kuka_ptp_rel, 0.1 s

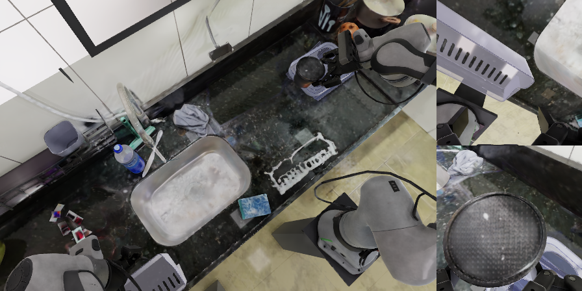R joints 63 -57 -105 -125 -18 139 -81, 491 -600 155, 47 49 -73, 70 -71 -3, 81. L joints 9 -23 -4 -153 -13 112 -24, 300 291 207, -29 -20 -94, 57 -82 0, 88. Camera 254 44 1027, 25 -19 -95, -61 -80 0

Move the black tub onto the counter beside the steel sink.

R: PTP_REL {A1 0.13, A2 0.06, A3 0.67, A4 -0.92, A5 -0.22, A6 -0.62, A7 -0.16}
R: GRIP(66.4)
